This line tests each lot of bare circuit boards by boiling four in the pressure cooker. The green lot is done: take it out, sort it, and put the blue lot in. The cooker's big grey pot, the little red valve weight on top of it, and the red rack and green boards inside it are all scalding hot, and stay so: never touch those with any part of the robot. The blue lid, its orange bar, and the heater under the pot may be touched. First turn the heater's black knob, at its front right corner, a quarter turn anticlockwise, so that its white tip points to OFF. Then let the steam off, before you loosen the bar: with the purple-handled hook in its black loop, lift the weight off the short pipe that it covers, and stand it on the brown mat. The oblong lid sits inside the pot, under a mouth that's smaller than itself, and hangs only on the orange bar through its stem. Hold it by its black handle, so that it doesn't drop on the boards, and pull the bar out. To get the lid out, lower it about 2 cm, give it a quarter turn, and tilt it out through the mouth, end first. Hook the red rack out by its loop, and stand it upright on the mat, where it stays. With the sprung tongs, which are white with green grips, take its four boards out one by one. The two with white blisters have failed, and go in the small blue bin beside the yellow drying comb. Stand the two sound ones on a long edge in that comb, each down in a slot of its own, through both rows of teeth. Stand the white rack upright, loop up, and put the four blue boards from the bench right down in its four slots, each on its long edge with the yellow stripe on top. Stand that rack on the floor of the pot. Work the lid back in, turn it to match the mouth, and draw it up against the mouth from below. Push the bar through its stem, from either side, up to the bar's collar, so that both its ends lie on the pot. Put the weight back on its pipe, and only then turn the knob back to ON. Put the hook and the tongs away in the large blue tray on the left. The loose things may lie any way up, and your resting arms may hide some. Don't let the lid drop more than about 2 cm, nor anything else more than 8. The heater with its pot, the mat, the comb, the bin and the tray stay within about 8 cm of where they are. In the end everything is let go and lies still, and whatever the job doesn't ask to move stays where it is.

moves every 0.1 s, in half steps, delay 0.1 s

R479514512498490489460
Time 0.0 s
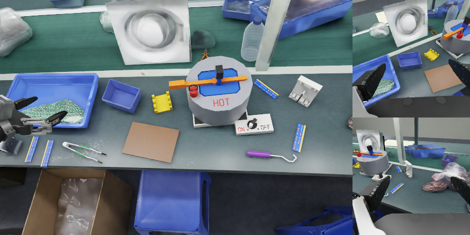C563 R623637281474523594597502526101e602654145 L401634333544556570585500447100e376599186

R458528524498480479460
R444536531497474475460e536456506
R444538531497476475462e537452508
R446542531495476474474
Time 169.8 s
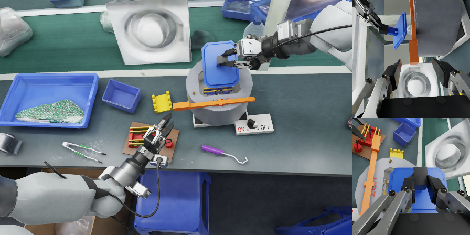C563 R513648369425558531500453588022e612590273 L472675343555510583491599493051e384596268

L495498503
hold
hold
hold
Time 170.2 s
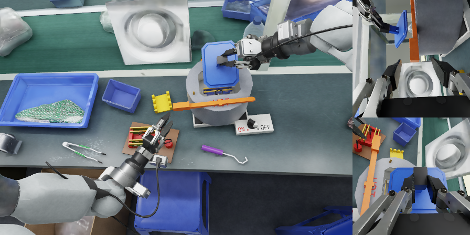C563 R513648369425558531500453588022e612590273 L471675344555508583491600496051e384598269

R497516495504498499490 L518496522502496500492
R494532491508496500490 L536492540502492500492
R495544485506496499490 L543494546500496500494
R497544485506498501490 L536498542
R498534481 L518500530
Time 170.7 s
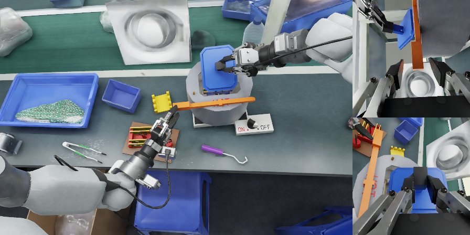C563 R512654368424556532498448585022e613592273 L477674351552508585491600496044e387599274

R502532474 L511500517
R503528474 L503502507500500500460
R503526474 L501502504500500500460
R503526474498500500490 L500502502498500500466e510492508
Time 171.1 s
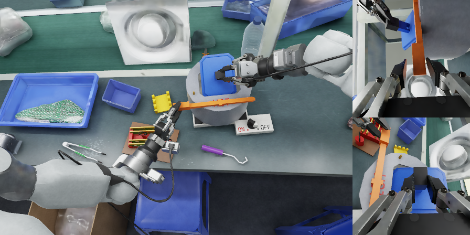C563 R512660363424556533498447585022e616594271 L479674354552508585491600496027e389600276

R503528476496500499490 L502500502500500500481e510492508
R504532482494500499490 L500500500500500500481
R505534487492500498490 L500502500500500500481
R504534491486500499490
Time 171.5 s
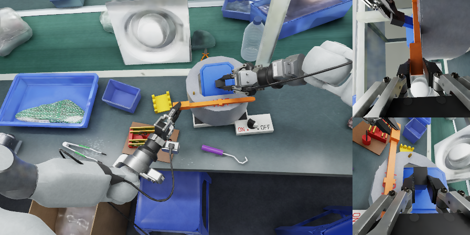C563 R512665359424557531497449586022e617595271 L479674354552508585491600496020e390599277

R503534495480500498490
R505524507478502497490 L498480500
R505516515480502498490 L496460501
R504506528478502499490 L480462500e492460472
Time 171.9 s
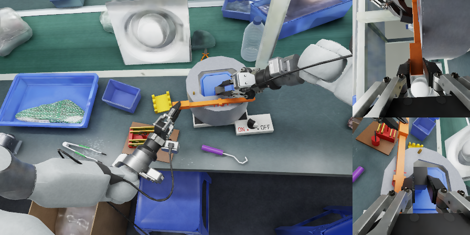C563 R511670358424561522496462592022e613597275 L478672354552508585491600496020e389598276

R503502535474502498490 L463478500e490468469
R505494544474504498490 L443494500
R504488546474504498490 L434498502
R505486544476504499490 L429500505
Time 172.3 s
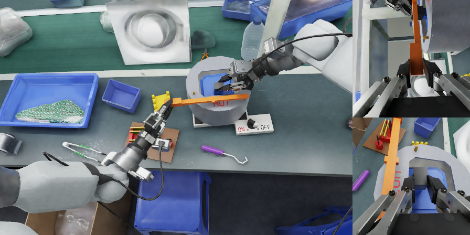C563 R511670362425565509495480598022e604598283 L471668354553508585492600496020e387592269

R504486546476504497490 L429500505
R505488542476506497490 L429500505
R503486542480510500490 L428500503
R506492528489524502490 L430496503
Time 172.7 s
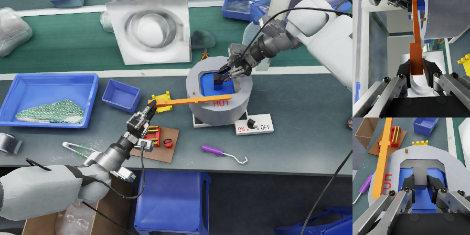C563 R511668369426567498496498600022e593601290 L458668354552508585492600496020e383589262

R506496518498536502490 L429498505
R503494495498536500490 L429498505502500500490
R493494486498534500490 L430498503
R491494486498534502490e557492461 L453500531
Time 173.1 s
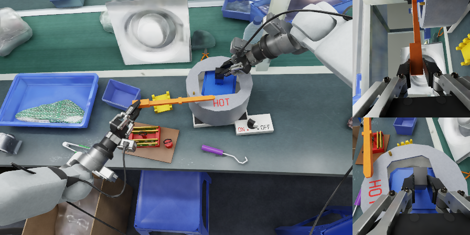C563 R511667374428567516522501597022e599600286 L445668354553508585492600496020e382587258

R495496487498534502490e553498464 L478500557
R494494489500534502490 L494496558
R493494486500532500490 L497496544
R494494489500534500490 L499500535e500510510
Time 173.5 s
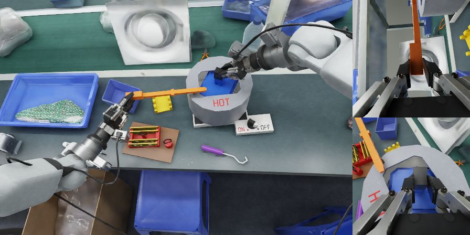C563 R511667373435567535548501588022e608598280 L440668363552507585492600496020e382589259

R492494490500534500490 L497500532
R492496488500534502490e505474485 L497498534
R494496491500534502490e496464489 L497500534
R499498494500534498490 L500500531
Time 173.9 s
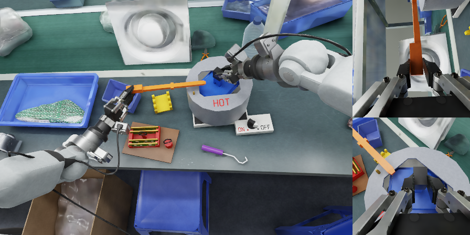C563 R510667373446567551570502571022e612597276 L440668369552507585492600496020e382591262

R495498493500534498490 L498500528
R491496492500534500490 L502506519
R489492494500534500490e476476509 L504512509
R493494494500534500490e468474514 L505514503
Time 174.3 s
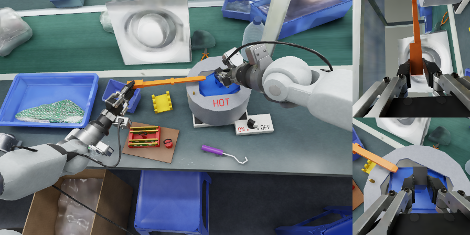C563 R509667373462567564587502549022e610594277 L440669374553508585492600496020e384592265

R497494497502534498490 L505510505
R498498498500536500490 L505508505
R491496496500534500490 L505508503
R490496498502518500490 L502504502
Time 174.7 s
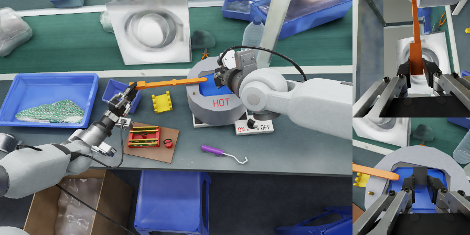C563 R509667374481568571597501524022e603590280 L442671374553508585492600496020e384594267

R492494498502512500490 L502504502
R502490502500518500490 L503504505
R494490501500510500490 L502504502
R497484505502512500490 L500500502
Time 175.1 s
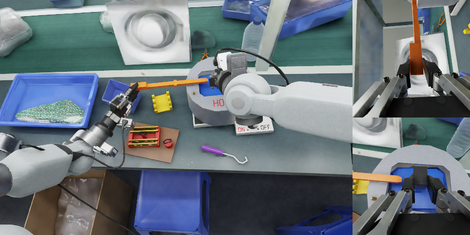C563 R508667373490568573599501512022e597589283 L442673374553508585492600496020e385594268

R503484507502520500490
R495484503502512500490e489512512
R495488503e503516505
R499498504
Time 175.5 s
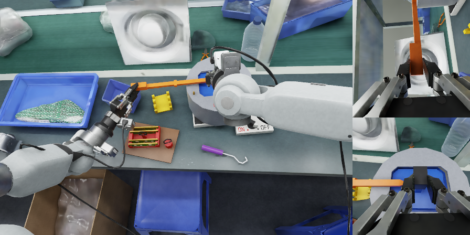C563 R508665373497567574600501503022e594590285 L442673375553508585492600496020e385595268

R501498504
R501496504
R501496504
R502498502
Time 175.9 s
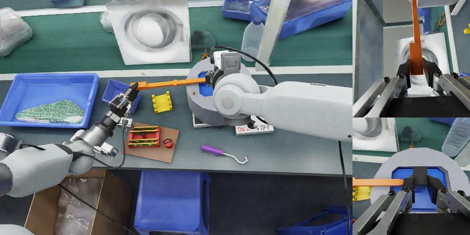C563 R508665373497567574600501503022e595591285 L442673375552507585492600496020e385595268

hold
hold
hold
R502498498502498500490 L509502498
R505496497 L515504497
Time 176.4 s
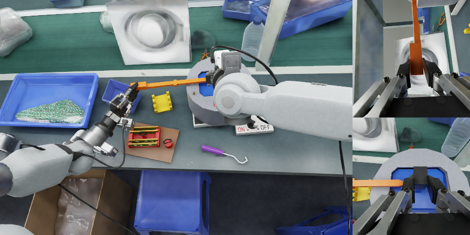C563 R508664374497567574600501503022e595591285 L442673375552507585492600496020e385595268

R505498495 L518506494
R503494497 L515504495
R502490498e511508498 L513504495
R500490498e510510500 L511504496
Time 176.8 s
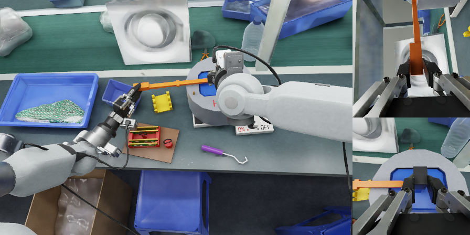C563 R509663374496566575600501504022e596591285 L445673374552507585491600497020e385595269

R498492498 L511504496
R498492498 L511504496
R500492498 L509502496
R500492498 L505502497
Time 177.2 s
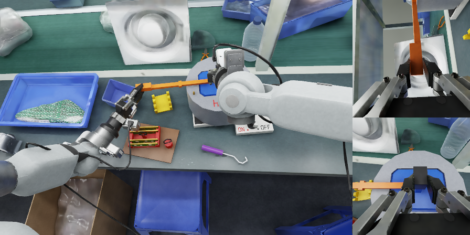C563 R509662373496567574600501504022e597592285 L446674374552507585491600497020e386595270

R500494500
R500496500
R500496500
R500496500
R500496500
R500496500
R500496500
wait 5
L508500500
L515502499498500500490
L513502499
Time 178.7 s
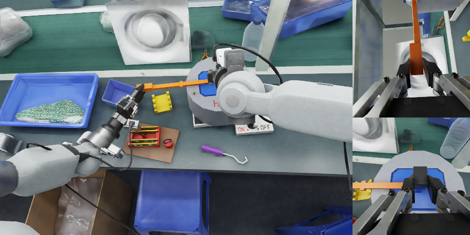C563 R509662373496567574600501504022e597592284 L447674374552507585492600496020e386595270

L510502500
L512500503
L510500500
L510502500
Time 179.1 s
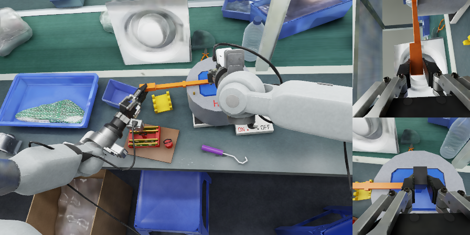C563 R509662373496567574600501504022e597592284 L450674374552508585492600496020e387595271

L512502501
L510502500
hold
hold
